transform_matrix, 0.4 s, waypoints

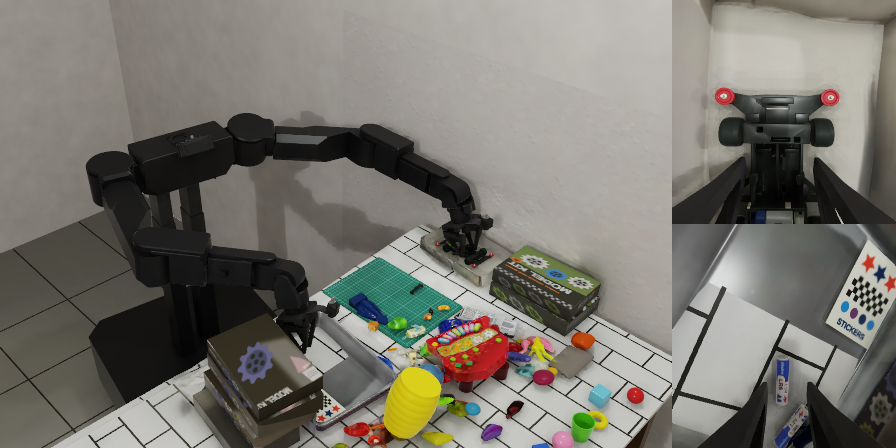R 742 -6 58, 38 -2 -92, 56 -79 25, 30. L 643 597 22, 38 4 -93, 13 -99 1, 51. Base. Camera 1782 -625 1225, -68 46 -56, 56 83 0
right matrix: 0.733 0.565 0.380 0.742 0.616 -0.787 -0.018 -0.006 0.289 0.247 -0.925 0.058; gripper: 0.030
left matrix: 0.917 0.131 0.377 0.643 0.126 -0.991 0.038 0.597 0.379 0.012 -0.925 0.022; gripper: 0.051
base: 0.000 0.000 0.000

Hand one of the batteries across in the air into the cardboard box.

right matrix: 0.743 0.562 0.365 0.748 0.610 -0.792 -0.023 -0.008 0.276 0.239 -0.931 0.036; gripper: 0.031
left matrix: 0.918 0.138 0.372 0.647 0.129 -0.990 0.048 0.581 0.375 0.004 -0.927 0.067; gripper: 0.052
base: 0.000 0.000 0.001
